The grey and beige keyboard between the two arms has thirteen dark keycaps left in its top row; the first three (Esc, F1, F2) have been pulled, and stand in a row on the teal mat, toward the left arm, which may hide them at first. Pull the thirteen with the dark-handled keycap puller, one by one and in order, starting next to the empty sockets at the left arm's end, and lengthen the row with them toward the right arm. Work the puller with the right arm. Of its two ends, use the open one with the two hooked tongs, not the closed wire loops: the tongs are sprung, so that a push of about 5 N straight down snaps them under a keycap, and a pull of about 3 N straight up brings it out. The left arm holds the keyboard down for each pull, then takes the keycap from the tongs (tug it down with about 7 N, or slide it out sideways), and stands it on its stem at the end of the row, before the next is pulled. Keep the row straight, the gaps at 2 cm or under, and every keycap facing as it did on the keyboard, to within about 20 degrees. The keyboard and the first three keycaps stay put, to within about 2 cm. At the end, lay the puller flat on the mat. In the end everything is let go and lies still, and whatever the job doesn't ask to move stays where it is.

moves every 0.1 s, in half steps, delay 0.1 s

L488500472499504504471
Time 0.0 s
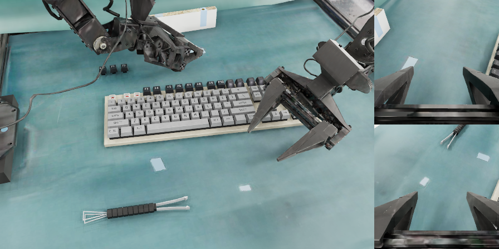C548 R530606334424541449438479576061 L503605400578538550556494418061

L476500445498508509471
L475494434498512509484
L474486430498512509500
L470486430498512509500
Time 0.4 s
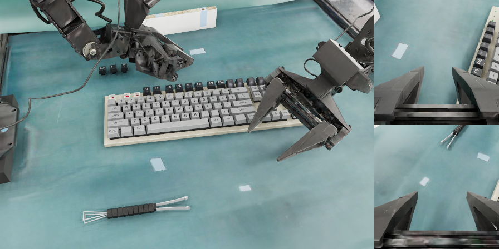C548 R530606334424541449438479576061 L500606391578543546552496415033

L467488428498510509500
L466490424499512511500
L465492423499512511500
L466494426499512511500
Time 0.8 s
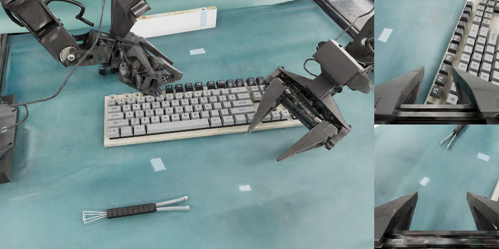C548 R530606334424541449438479576061 L494605378578549539546498411033

L466496426497510511500
L464498425497510511500
L464500425496510509500
L465504427496510509500
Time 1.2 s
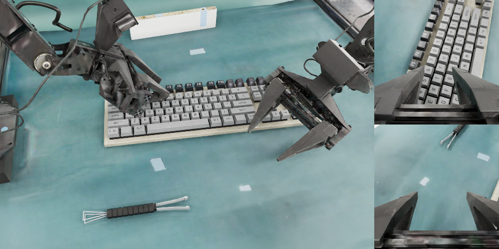C548 R530606334424541449438479576061 L489605364576555533540500408033

L465508427497510511500
L465510429497510511500
L463510427497510511500
L463512427497510511500
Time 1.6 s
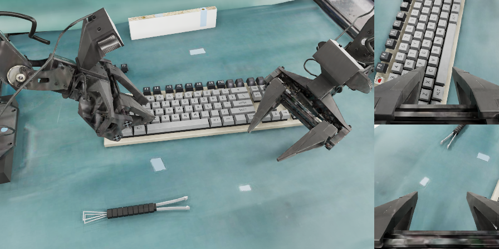C548 R530606334424541449438479576061 L483606351575561527533501406033

L463514427495510512500
L465514427495508512500
L463514427497508511500
L463512429497510511500
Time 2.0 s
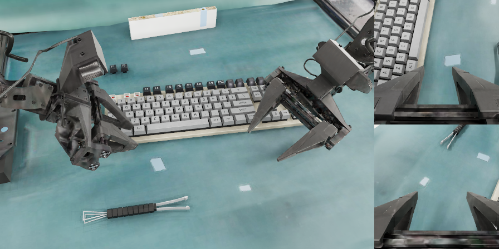C548 R530606334424541449438479576061 L477608337572566521527501404033

L465512429497510511500
L468512432496508509500
L473508435496508507500
L482506451498506507500
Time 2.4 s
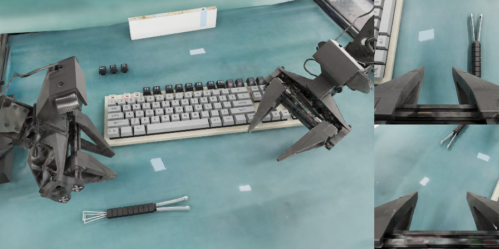C548 R530606334424541449438479576061 L470610324569571515520501402033

L487508460500504506500
L490506465499502504500
L490506465501504504500
L494504471501504504500
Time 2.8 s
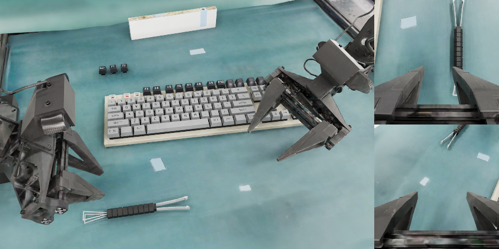C548 R530606334424541449438479576061 L467611317566574512518500402033

L495504476501504504500
L496504480
L497502482501504502500
L496502480
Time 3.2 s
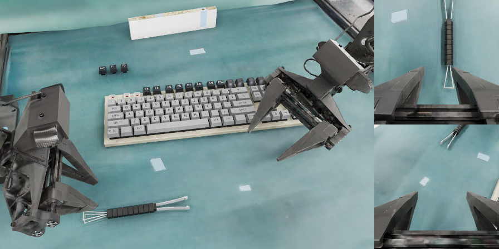C548 R530606334424541449438479576061 L465612314565575511516501401033

L496502480499504502500
L498502484
L501502489
L502502493
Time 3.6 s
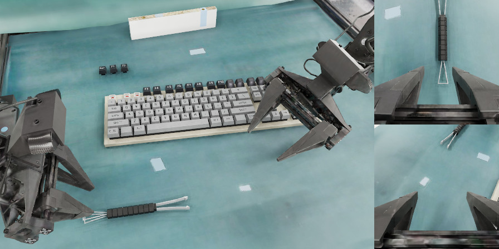C548 R530606334424541449438479576061 L464612312565576510515500401033

L503502495
L503502495
L503502495
L503500495
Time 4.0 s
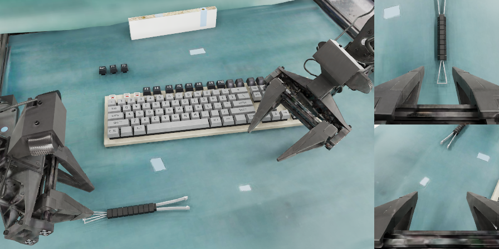C548 R530606334424541449438479576061 L464612311564576510515500401033

hold
hold
hold
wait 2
R502496499510504499476 L520520503500498500500
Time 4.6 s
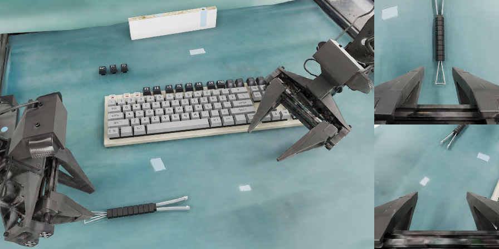C548 R530606334424541449438479576061 L464612311564576510514501401033

R505490496519510501476 L539540505500496500500
R507480490521512500486 L541542507500494500500
R504470486520514503500 L538536508
R501466487520516503500 L524526505
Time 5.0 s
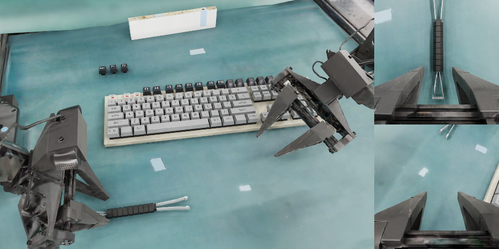C548 R532608334423548459441469574038 L470618311564576510515501401033

R499466488518516503500 L516520506
R498464486515516502500 L507510504500496500493
R498464486515518502500 L504504505500496500493
R499464488515518502500 L500502508500496500470
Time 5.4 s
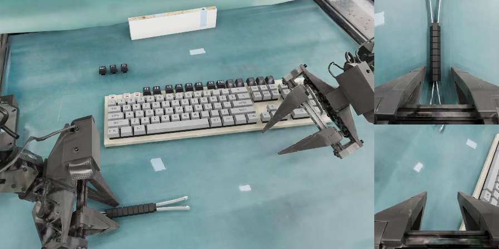C548 R533606334419553474447455572038 L472622310564576510514501401028

R500464485515518502500 L500502508500496500474
R500464485516518504500 L498502509500496500487
R499462484514518504500 L497502511500496500487
R498466484514516504500 L506472513498494501487
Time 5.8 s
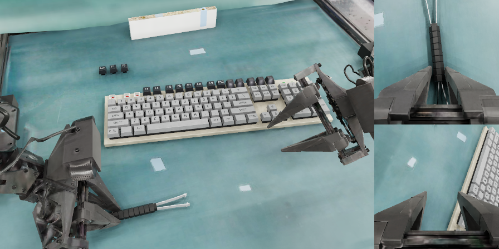C548 R534603334418556490454443568038 L473622310565576510514501401014

R496470487513514502500 L511444516498494501490
R495478489511512501500 L516436512495494497490
R497482488513512501500 L526446509480484489490
R496480487517512501500 L532454512470478484490
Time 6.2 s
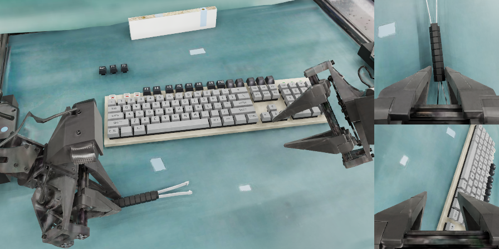C548 R534599333417556503459435565038 L474615312564576511516501401014

R495478483520514503500 L542458517465474479490
R495476481520514503500 L543460521465474479490
R493476481520514503500 L544464523467476478490
R491478484520514503500 L542464523469476478490
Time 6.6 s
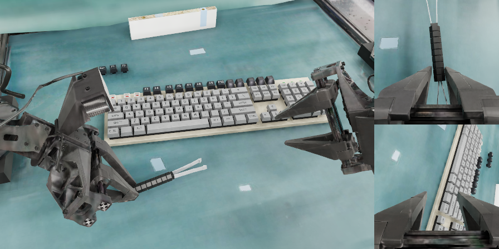C548 R534597333418554519464426557038 L481608314571570507531478407014

R487474483520514503500 L541464521469478478490
R482472482520512505500 L541464521469478478490
R478468481520512505500 L544460523471478477490
R476468480522512504500 L546458524471476477490
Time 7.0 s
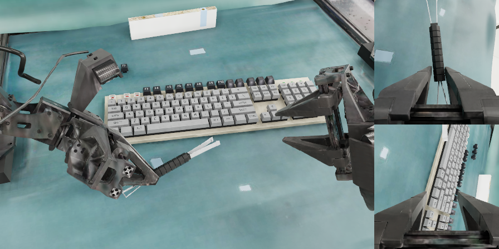C548 R533594332420550534469418547038 L488604318578563504540455420014

R469470480522514504500 L550456521470476475490
R467470480520514505500 L552458523468476476490
R464468483520514505500 L552460521470476475490
R462466484520512505500 L550462523471476477490
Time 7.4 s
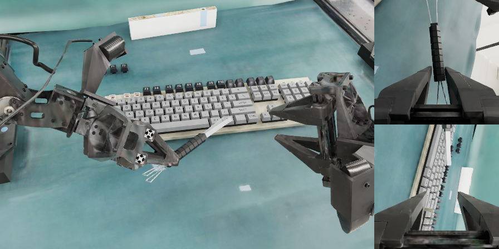C548 R529592330423543548472411535038 L496598321585553505545435438014

R461466486518512505500 L545464520471478479490
R462468490514512506500 L539468520476480480490
R467472493512510505500 L534472517480484483490
R475474493504506507500 L524478510488490489490
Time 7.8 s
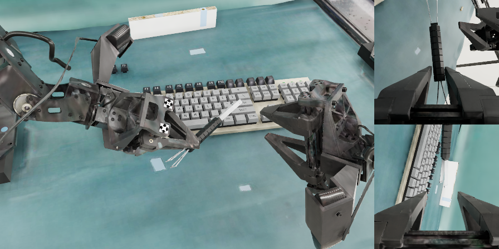C548 R525589328427536558473407524038 L503593324589545508544421457014

R477474494504504507500 L520480511491492490490
R479474491504504507500 L520480511491490490490
R477474494504504505500 L520480511491490490490
R477474494502504506500 L520478511489490491490
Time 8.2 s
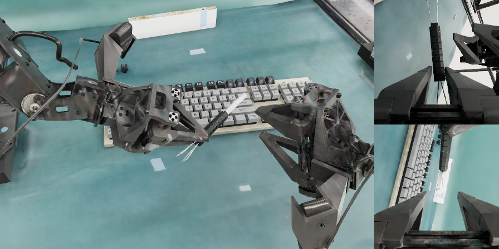C548 R523588327429532563474405519038 L506591325590542510542417464014

R478474496504504507500 L520480513489490491490
R476472496504504507500 L520480513489490491490
R480474497502502508500 L515484510493492491490
R485476498498502507500 L510486507496496493490
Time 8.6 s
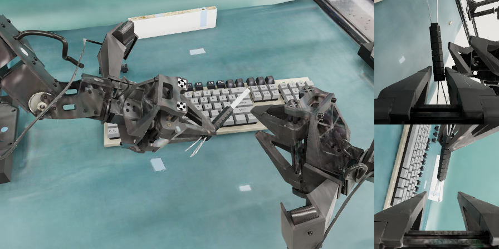C548 R521587327431529566474405515038 L508590326591539512541413472014

R487478498496500507500 L506488507
R488480495496500507500 L505488505
R489480497495500505500 L505488505
R489480497495500505500 L505488505
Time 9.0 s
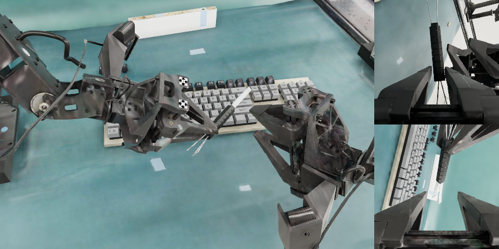C548 R520587327431529566475404515038 L509590326592538512540412473014

R489482499495500505500 L505490503
R493484498 L503492503
R498490499 L502492501
R498490499 L502494499
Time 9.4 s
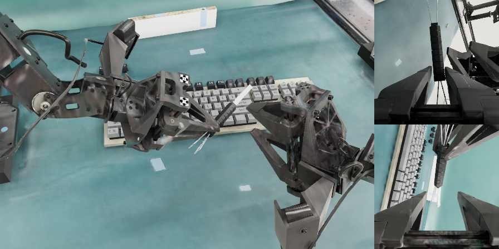C548 R519586327431528566476404516038 L509589327592538513540412473014

R499492498 L500496500
R499492498
R499492498
R500492500
R502494499
R502496499
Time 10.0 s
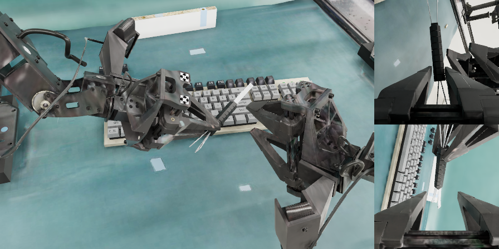C548 R519585326430528566477404517038 L509588327592537512539412474014

hold
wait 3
R481512520495498504500
R461524538490494507500
R452528551490494507500
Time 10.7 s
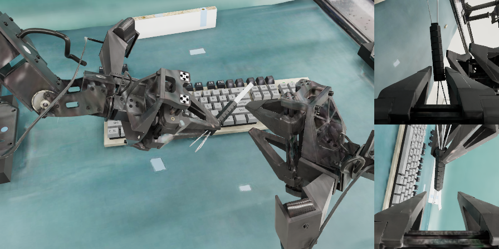C548 R517585327429529564479404520038 L509588327592537512539412474014

R456526550495498504500
R465520539
R483516521502500499492
R495512510502498499492
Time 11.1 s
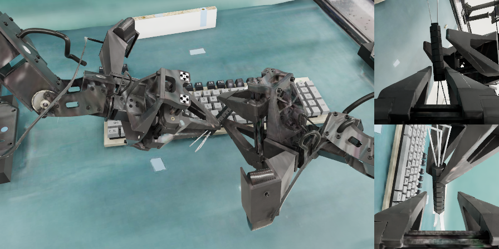C548 R509588335427529562482405524036 L509588327592537512539412474014

R501512504502498499495
R503512503
R505510503
R505510503
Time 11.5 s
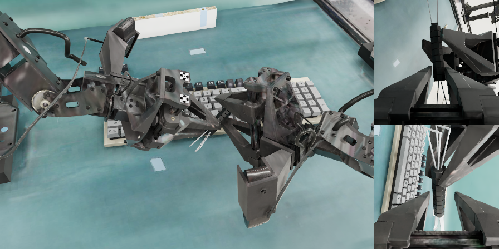C548 R509588335426529561483404524030 L509588327592537512539412474014

R502506501501500498470
R502504499501500498470
R502504499501500498483
R500502500502500499490 L499504498
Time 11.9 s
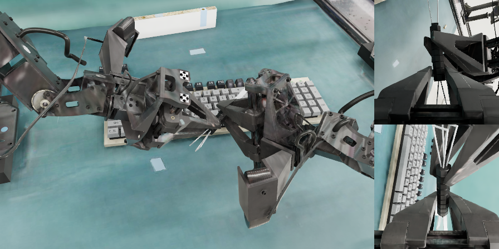C548 R509589335427529561482405524011 L509588327592536513539412474014

R501502502502500499490 L499504498
R500502500502500499490 L499504498
L499504498501500502520
L499502498501500502520
L499502498502500501514
hold
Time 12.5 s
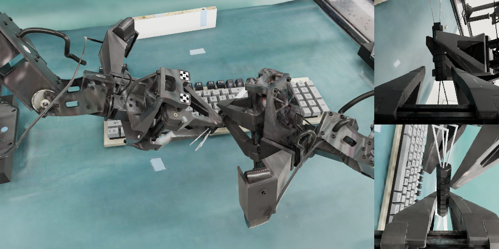C548 R509589335427529562482404523011 L509588327592537513539412474031

hold
R500504500
hold
R500504500 L473490499
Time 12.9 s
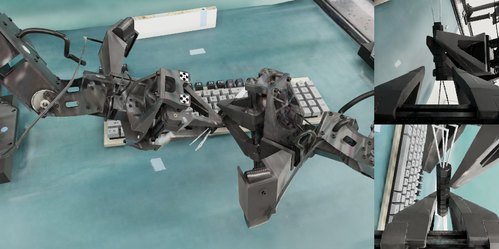C548 R509589335427529562482404523011 L509588327592537513540412474032

L443482498
L424474497
R494500516488502510490 L432488509509508504500
R488496530477506521490 L443504520522514510500
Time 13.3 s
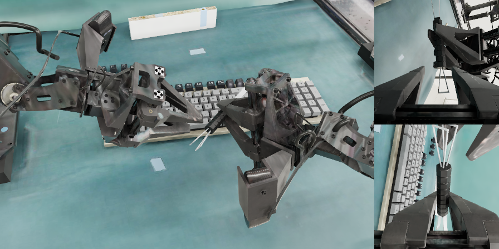C548 R509589335426529561483404524011 L501585326592537512539412472032

R487488543470508527490 L454520536531518514500
R481474551469510530490 L458528543534520517500
R480470554468510532490 L460534549536520517500
R479470550468508532490 L460536549536522517500
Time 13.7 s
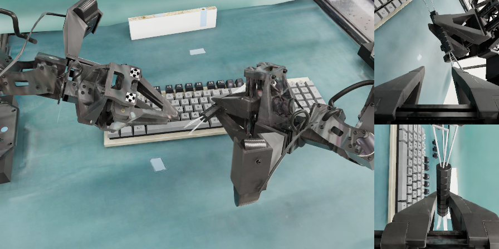C548 R507590341425527560498408539011 L494587331591541509540422451032

R476474553468508532490 L459536547537522519500
R471476552467508530490 L459536547537522519500
R469478552467510530490 L459536545537522519500
R465478554468510532490 L459538545537522519500
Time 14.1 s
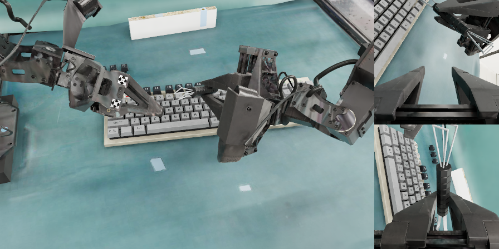C548 R503589350423524559517419556011 L488592339588548507538440430032

R461480553468508532490 L459536545537522519500
R459484551468508532490 L458538543537522519500
R457484554468508532490 L459538545537522519500
R455488552467508530490 L459538545536522517500
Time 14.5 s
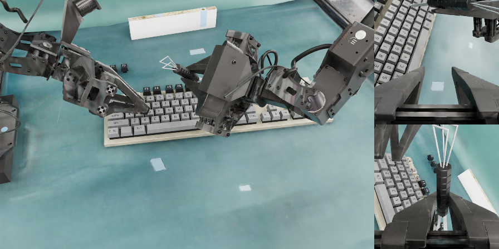C548 R496588358421521558534436569011 L482597347584554506532461414032

R455492554469508530490 L457538546535522519500
R455496552469510530490 L456540544535522519500
R453500553469510530490 L456542542535520521500
R448500552469510530490 L457542539535520519500
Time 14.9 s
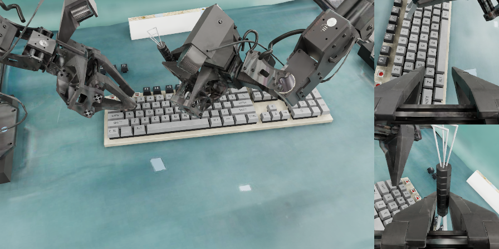C548 R488587367421518558548459578011 L476602355580560508520486403032

R452500549472508527490 L466544526521512515500
R458498541476508524490 L475546515509504510500
R466498533481506520490 L483542507500500506500
R476494517487502514490 L487530504497496505500
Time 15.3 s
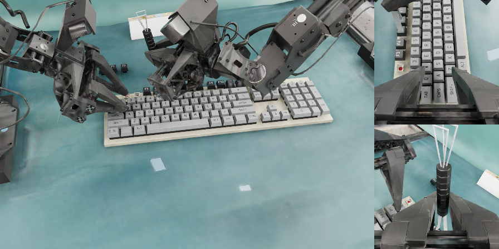C548 R481588375421515559556479580011 L473608359577563510511502401032

R481496514489502512490 L487518504497494503500
R482496516489504512490 L485514500497496503500
R480496518491504511490 L487512499495496504500
R481496520490504509490 L487512499495496504500
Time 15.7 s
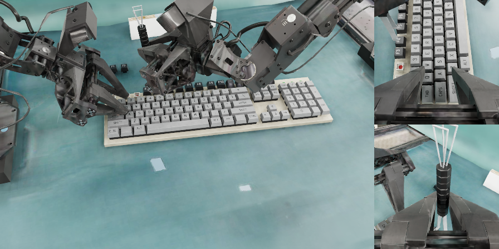C548 R478588377421514559558488581011 L472609360577563510511502401032

R483494520490504509490 L487512499495496505500
R484496517490504509490 L492508500497496503500
R484494515491502511490 L494506500
R487496512494502508490 L496502501
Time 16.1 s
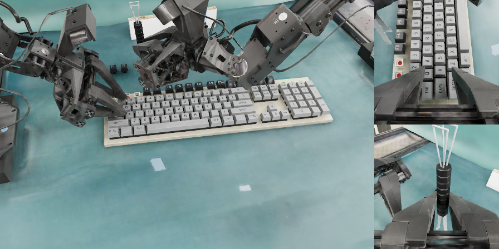C548 R476588379421513560560495580011 L471611360576565510513501401032

R490494509495502505490
R493494506
R495494505
R495494505
